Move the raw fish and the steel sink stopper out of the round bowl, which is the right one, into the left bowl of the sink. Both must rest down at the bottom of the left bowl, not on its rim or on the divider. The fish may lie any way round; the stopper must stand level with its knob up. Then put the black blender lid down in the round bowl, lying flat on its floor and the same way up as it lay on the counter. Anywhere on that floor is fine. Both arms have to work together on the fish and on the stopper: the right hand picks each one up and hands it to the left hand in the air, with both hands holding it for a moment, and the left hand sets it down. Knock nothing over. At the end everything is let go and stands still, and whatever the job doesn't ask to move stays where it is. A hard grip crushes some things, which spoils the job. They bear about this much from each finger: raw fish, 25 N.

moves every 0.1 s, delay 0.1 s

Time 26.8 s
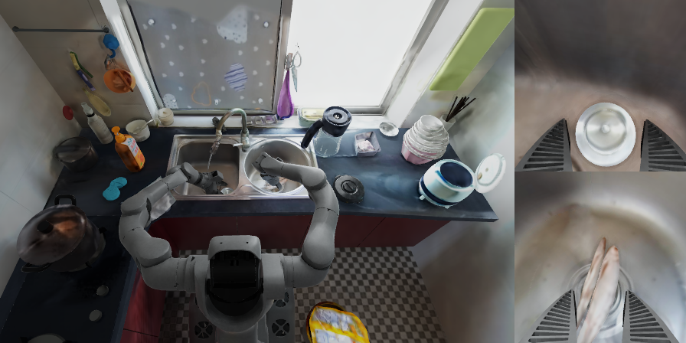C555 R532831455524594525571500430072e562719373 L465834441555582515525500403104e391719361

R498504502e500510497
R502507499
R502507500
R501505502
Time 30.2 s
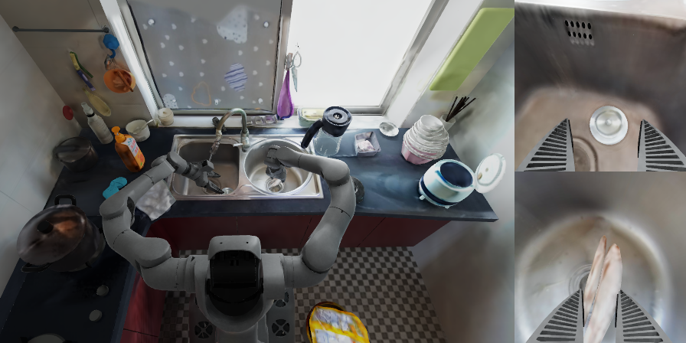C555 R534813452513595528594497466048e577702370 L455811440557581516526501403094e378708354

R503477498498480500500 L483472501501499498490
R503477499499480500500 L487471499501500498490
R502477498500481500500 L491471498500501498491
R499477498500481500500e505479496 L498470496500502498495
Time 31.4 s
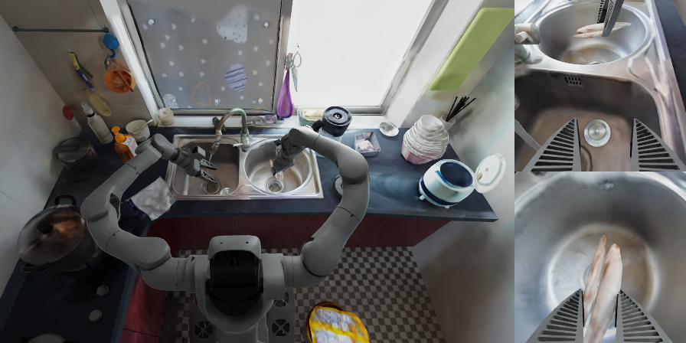C555 R531789448492596526588495547048e583685366 L454777433562578509514501401075e371695347

R494478496500481499500 L514473492502504499500
R492478496500481500500 L518476492503505499500
R491478495500481500500 L521477493504505500500
R489478492500481500500 L524479492505506500500
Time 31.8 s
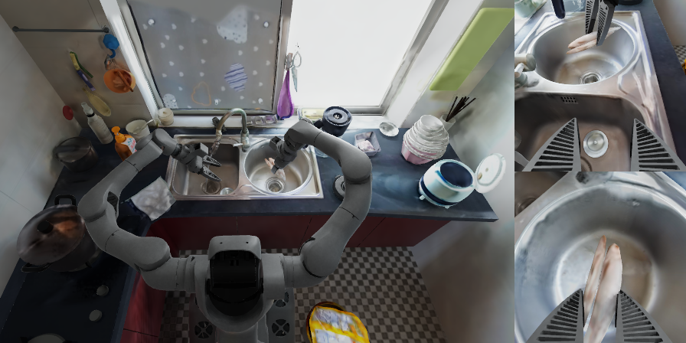C555 R529781447486596523571494570048e583681366 L460768430563577508507505400075e371692347

R487479490501481500500 L526480493506506500500
R483480488501481501500 L526481494506506500500
R480480485501481501500 L525481494506506500500
R478480482501481501500 L525481495506506500500
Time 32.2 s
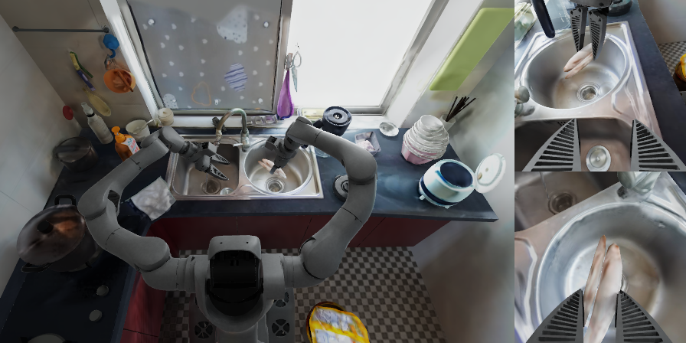C555 R523774441480596518550494586048e585676363 L470760427564576508498512401075e372690347

R477481481502480501500 L525481495506505500500
R477482481502480501500 L525481494506505500500e505489505
R477482480501481501500 L524482494506506501500e506488506
R478482481501481501500e503496496 L525484496505506500500
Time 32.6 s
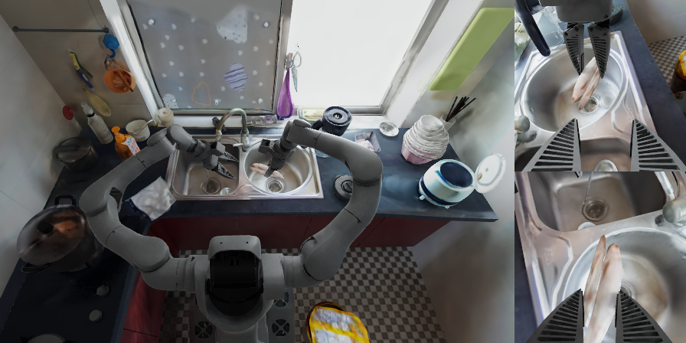C555 R514768433475596513524493597048e586671360 L480753425564576509491520402075e374688349

R479483482501481501500e503498497 L525490496505505500500
R481487483501485501500 L522501498504503500500
R485489486501488501500 L520508499
R491491492501492501500 L517517500500501500495
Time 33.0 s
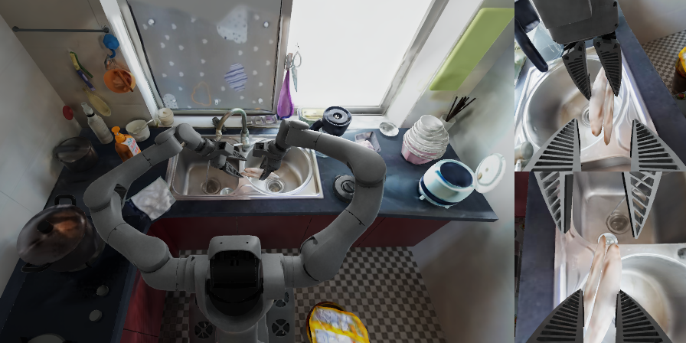C555 R507763425471595507501493600048e587670359 L489750424565576510485526405075e377687353

R495494497501496500500 L514519499500501500495
R497496499500497500500 L511517500
R498497499 L507510499
R499497501 L506508499
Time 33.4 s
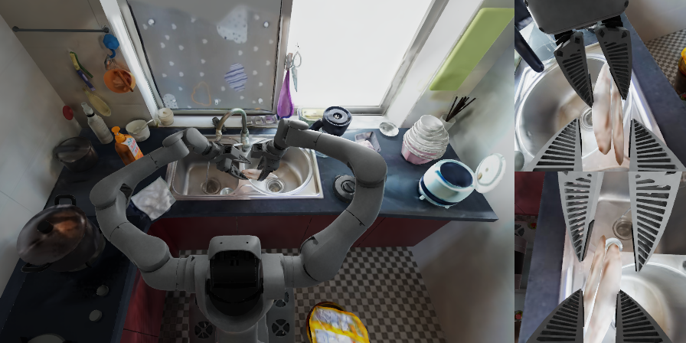C555 R505761423470595506495492600048e587669359 L494756424565576510485526405070e379689355

L506508500
L506508500
L505507501
L504507501
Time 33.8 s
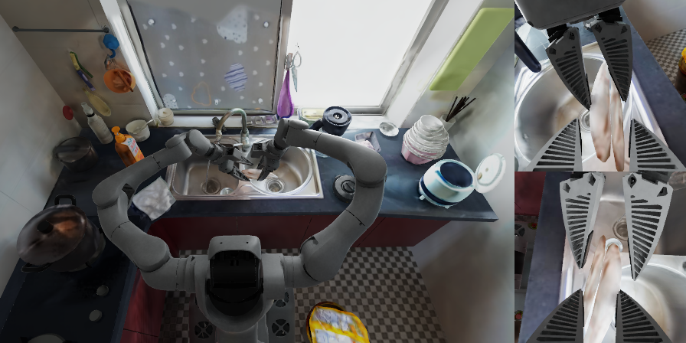C555 R505761423470595506495493600048e587669359 L496759425565576510484526405070e380690357

L504506500
L504505500
L504505500
L503505500
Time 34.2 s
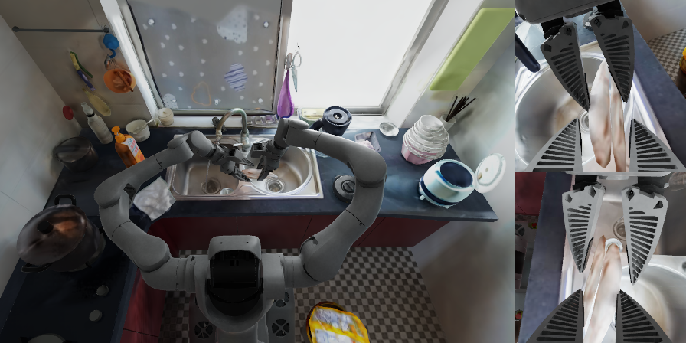C555 R505761424470595506494492600048e587669359 L497761425565576510484526405070e381691357

L502504500
L501502500
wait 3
L500501500500500500495
L500501500500500500495
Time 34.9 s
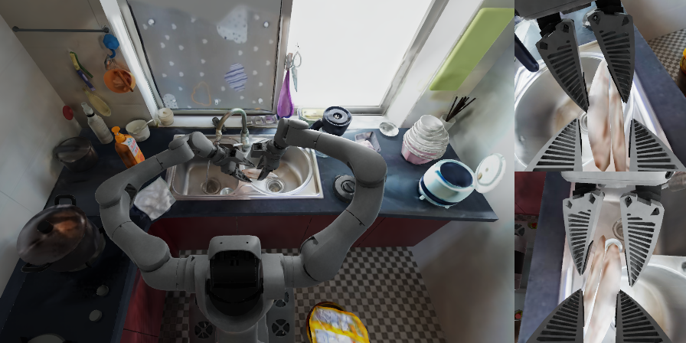C555 R505761424470595506494492600048e587669359 L498762425565576510484526405069e381691358

L500501500500500500493
L500500500500500500493
L500500500500500500493
L500500500500500500493
